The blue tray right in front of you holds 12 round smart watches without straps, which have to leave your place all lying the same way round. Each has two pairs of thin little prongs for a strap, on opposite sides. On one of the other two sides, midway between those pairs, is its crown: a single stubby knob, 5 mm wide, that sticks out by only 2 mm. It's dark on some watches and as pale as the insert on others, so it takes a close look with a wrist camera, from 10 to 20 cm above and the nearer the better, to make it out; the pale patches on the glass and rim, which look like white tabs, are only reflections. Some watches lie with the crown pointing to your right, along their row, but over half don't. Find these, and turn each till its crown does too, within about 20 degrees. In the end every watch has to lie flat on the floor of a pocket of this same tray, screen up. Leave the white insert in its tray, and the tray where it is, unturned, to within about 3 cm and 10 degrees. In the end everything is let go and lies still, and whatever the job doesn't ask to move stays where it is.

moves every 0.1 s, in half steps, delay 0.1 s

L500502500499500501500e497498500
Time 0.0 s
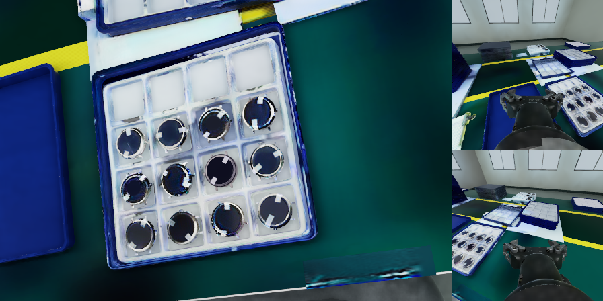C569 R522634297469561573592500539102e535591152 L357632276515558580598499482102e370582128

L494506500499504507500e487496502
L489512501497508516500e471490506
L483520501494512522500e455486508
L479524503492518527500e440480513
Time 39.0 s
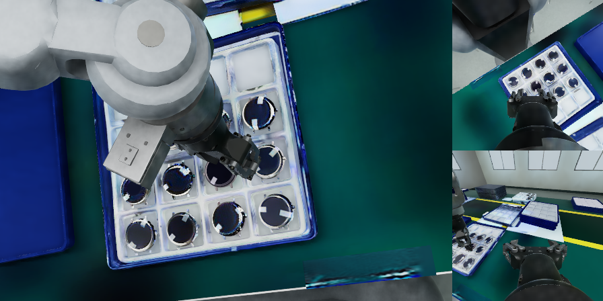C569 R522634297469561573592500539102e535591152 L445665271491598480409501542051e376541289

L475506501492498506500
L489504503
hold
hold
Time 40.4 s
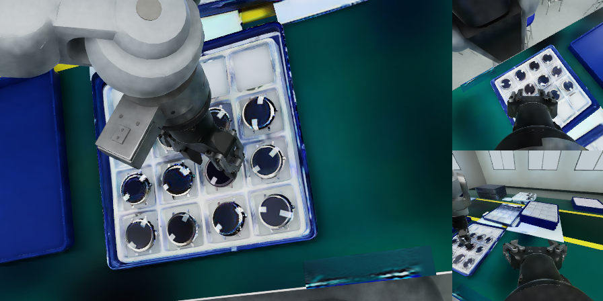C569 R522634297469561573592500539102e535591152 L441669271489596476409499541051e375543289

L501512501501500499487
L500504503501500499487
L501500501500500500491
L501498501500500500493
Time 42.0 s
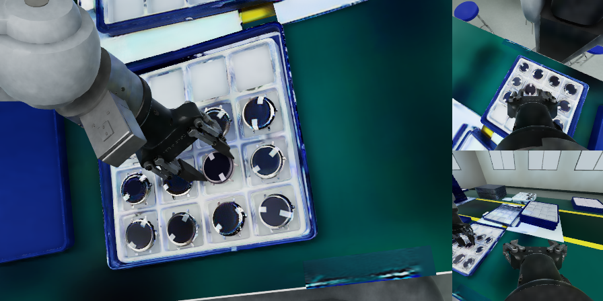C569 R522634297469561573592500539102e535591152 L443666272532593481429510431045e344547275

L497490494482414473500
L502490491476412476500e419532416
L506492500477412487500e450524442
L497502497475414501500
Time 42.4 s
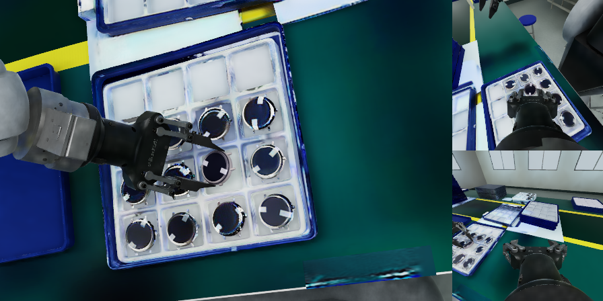C569 R522634297469561573592500539102e535591152 L442665273553584497488504401045e328553261

L503502494477416514500
L501502496480416525500e536512541
L504502496486418533500e578510581
L495510493489414542500e616512604
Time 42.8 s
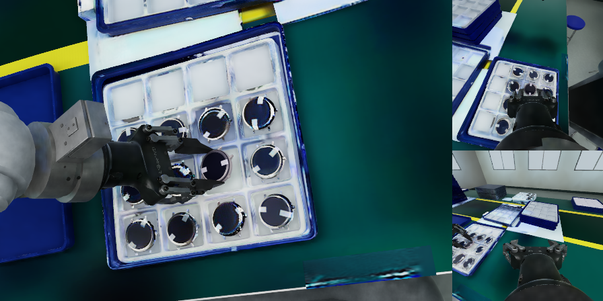C569 R522634297469561573592500539102e535591152 L442666273540591512545492411045e332558263

L491512492492410536500e620512597
L487510491493408529500e615510582
L485506489495430517500e579506550
L494500497499456504500
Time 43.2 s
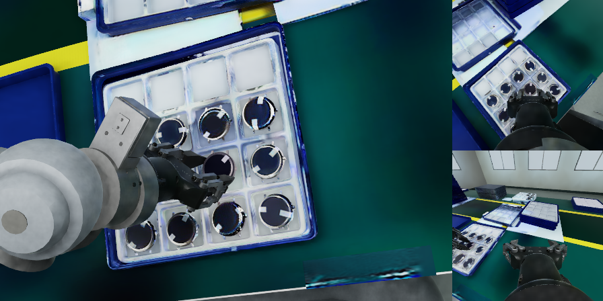C569 R522634297469561573592500539102e535591152 L441667271514597522586499450045e348560276

L496500504501478501500
Le512494508
L503498503e509488508
hold
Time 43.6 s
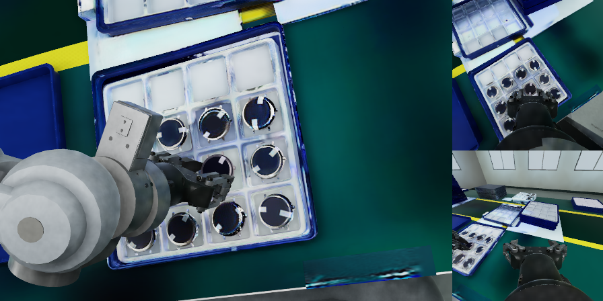C569 R522634297469561573592500539102e535591152 L441667271511596524591500458045e352560278

hold
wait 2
L501508501
L503514503
L500516503e524470519
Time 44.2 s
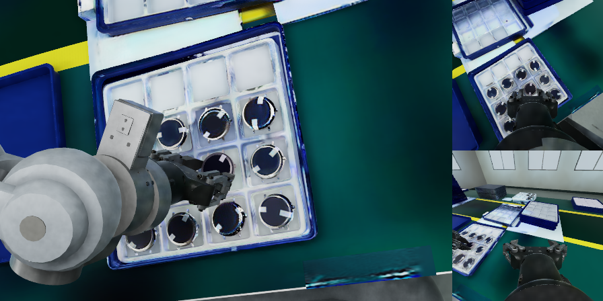C569 R522634297469561573592500539102e535591152 L441669272511596524591500458045e353559279

L499514501e530456524
L497506506501502501514
L496504502500500500506
L499500499e525460517
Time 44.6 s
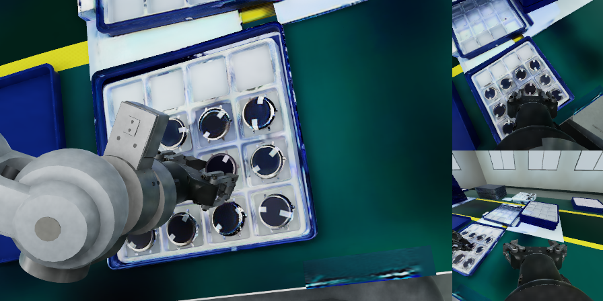C569 R522634297469561573592500539102e535591152 L441670272511596524591500458053e357554282

L497498500e535448521
L497482503
L496474499
L478472507496500502500e494440500
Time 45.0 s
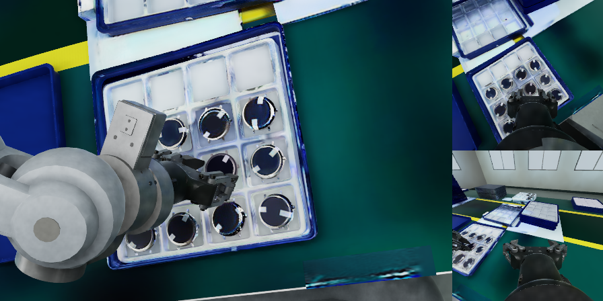C569 R522634297469561573592500539102e535591152 L441668272511596524591500458051e359547283

L456478516494502503500e481426494
L418486534492502506500
L394494534486500506500
L385498544488498508500
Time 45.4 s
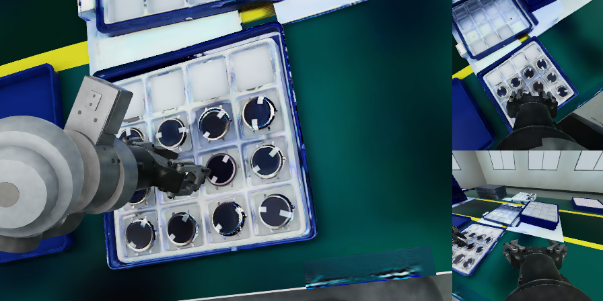C569 R522634297469561573592500539102e535591152 L427665276509598516590499456051e350536279

L386502546488500508500
L410504537489500506500
L431504532493496505500
L468502517
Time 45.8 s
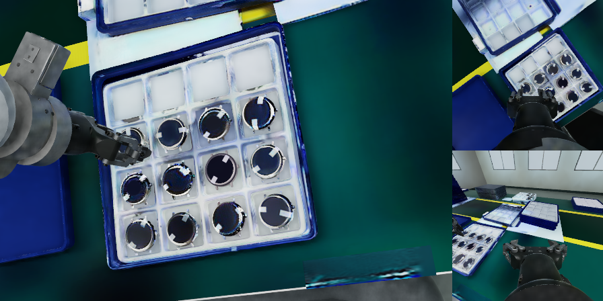C569 R522634297469561573592500539102e535591152 L409666282504600508589500455051e339529271

L488498511
L501496501
L501496501
hold
hold
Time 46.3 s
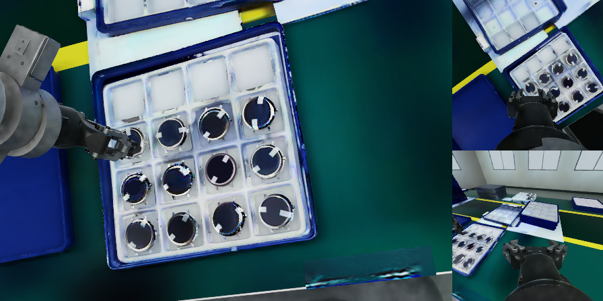C569 R522634297469561573592500539102e535591152 L407666283504600508590500456051e338528270

hold
hold
hold
hold
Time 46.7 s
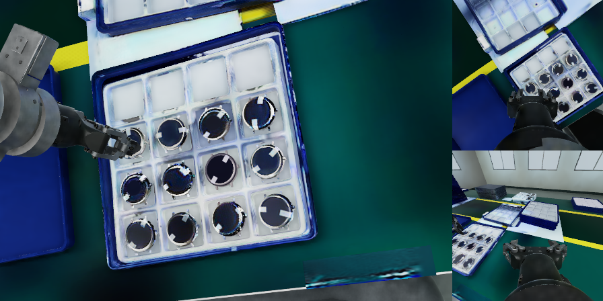C569 R522634297469561573592500539102e535591152 L407666283504600508590500456051e339528270

hold
L501510501
L501520501
L499524501
L499524501
L499514501500500500487
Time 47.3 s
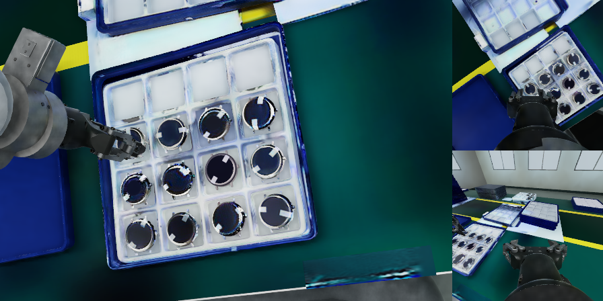C569 R522634297469561573592500539102e535591152 L407670283504600508590500456051e339530271

L499506501500500500487
L499500501500500500491
L499500501500500500494
L499490501500500500494
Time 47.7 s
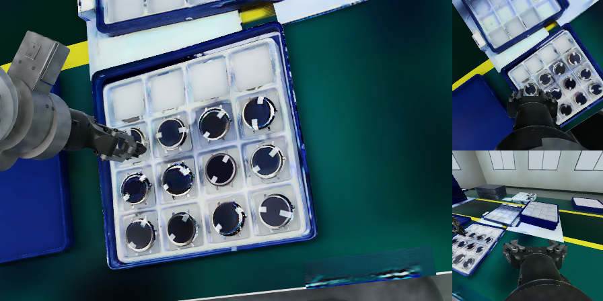C569 R522634297469561573592500539102e535591152 L407670283504600508590500456045e340530272

L499482501500500500494
L500482500501518499504
L501484501501536496500e507466498
L500488497502562491500e505454494
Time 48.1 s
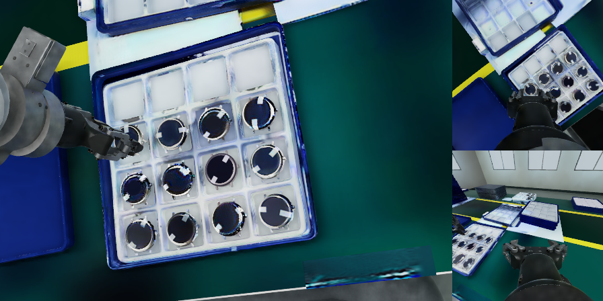C569 R522634297469561573592500539102e535591152 L408667283507599507583498445045e339527271

L497490500505582488500
L493498493503586494500
L491502498503582500500e555448523
L494506500502564510500e591446542
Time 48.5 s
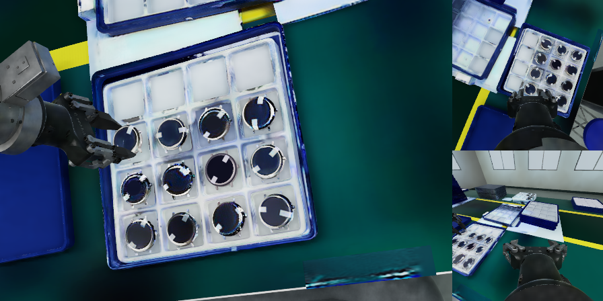C569 R522634297469561573592500539102e535591152 L409666283517599503535496406045e344519271

L492508503502546518500
L497506503502522513500
L499502501502506504500e525490509
Le511492502
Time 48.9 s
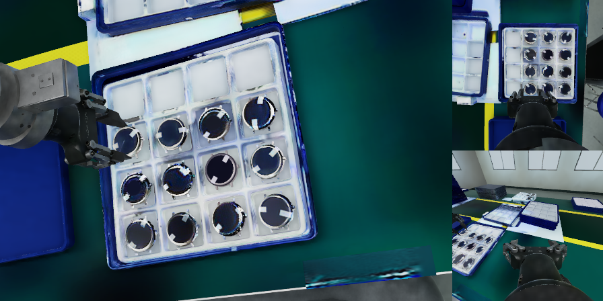C569 R522634297469561573592500539102e535591152 L408668283509600501516500401045e355513277

hold
hold
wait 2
L500506500
L500512500
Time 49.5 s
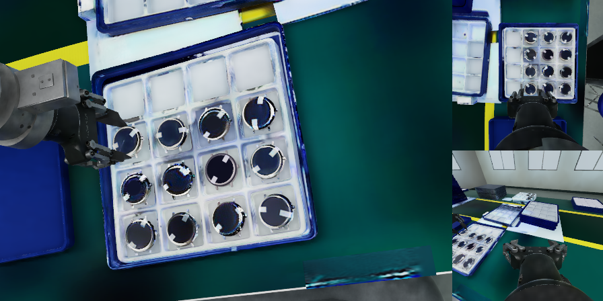C569 R522634297469561573592500539102e535591152 L408668283509600502516500401045e357513277

L499516499
L499514501e525498511
L499508501500500500514e527492508
L497502503500500500506
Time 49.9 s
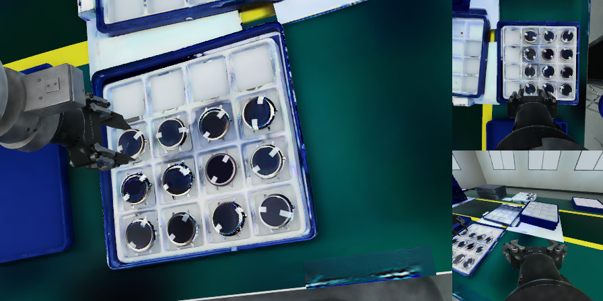C569 R522634297469561573592500539102e535591152 L408670283509600501516500401047e359514278

L497500503
L499498501
L499486501
L499472499
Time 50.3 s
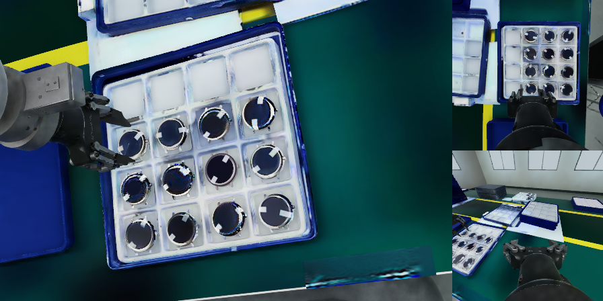C569 R522634297469561573592500539102e535591152 L408669283509600501516500401051e359512278

L520470507494490489500
L545474516488480478500e475494486
L577474540481466461540e455520487
L600474553476458449540
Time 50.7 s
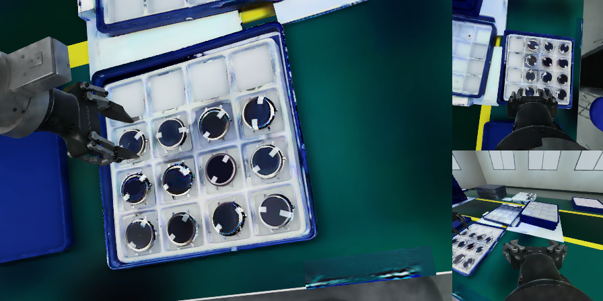C569 R522634297469561573592500539102e535591152 L417663285525597494528487405060e354513276

L604480561475452448540
L604484561475452448523
L582490550479462457511
L554496538486472468500e471568496
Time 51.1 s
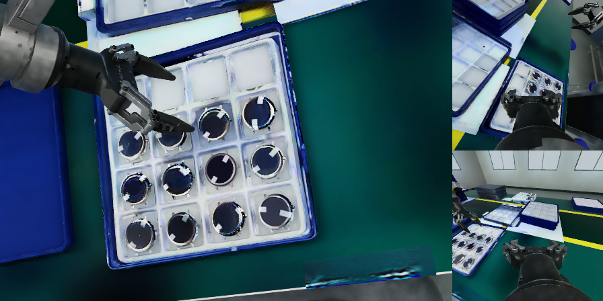C569 R522634297469561573592500539102e535591152 L437660294560580491546457422101e345524274

L529498521493486483500e484540497
L508500510498496496500
L504496504
L501498501
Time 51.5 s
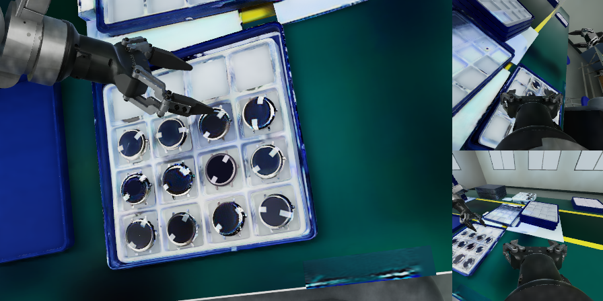C569 R522634297469561573592500539102e535591152 L441660297565575492547451426101e343531274

hold
hold
hold
hold
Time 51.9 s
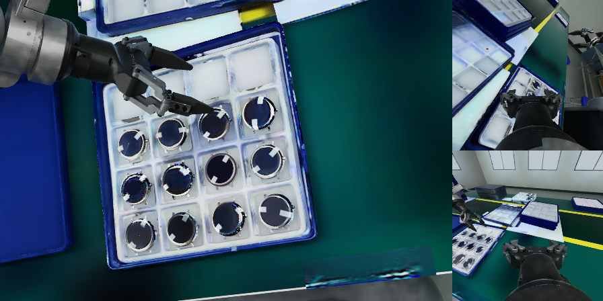C569 R522634297469561573592500539102e535591152 L441660297566575492547451426101e343531274

hold
hold
hold
hold
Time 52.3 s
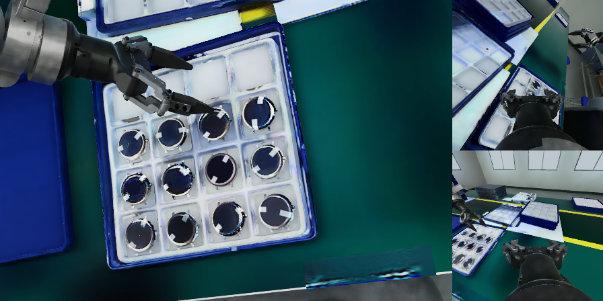C569 R522634297469561573592500539102e535591152 L441660297566575492547451426101e343531274

hold
hold
hold
hold
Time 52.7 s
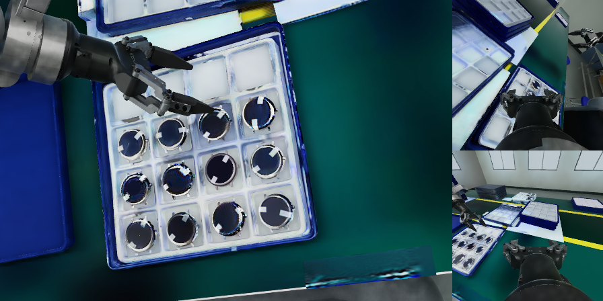C569 R522634297469561573592500539102e535591152 L441660297566575492547451426101e343531274

done
